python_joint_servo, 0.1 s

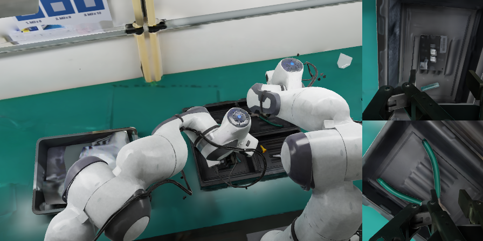R joints 12 15 -22 -133 7 145 -56, 511 -431 85, -1 -3 -100, -63 77 -2, 34. L joints -38 34 -20 -103 16 134 19, 370 -211 85, 0 -1 -100, 100 8 0, 71. Camera 2 30 1260, 42 -8 -90, -18 -98 0
right.servo_j([0.202, 0.260, -0.380, -2.313, 0.122, 2.537, -0.973])
right.gripper.move(0.034)
left.servo_j([-0.656, 0.585, -0.351, -1.799, 0.271, 2.345, 0.327])
left.gripper.move(0.071)

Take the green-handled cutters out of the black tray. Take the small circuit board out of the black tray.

right.servo_j([0.161, 0.291, -0.356, -2.310, 0.205, 2.569, -1.083])
left.servo_j([-0.666, 0.610, -0.344, -1.799, 0.283, 2.370, 0.315])
left.gripper.move(0.070)
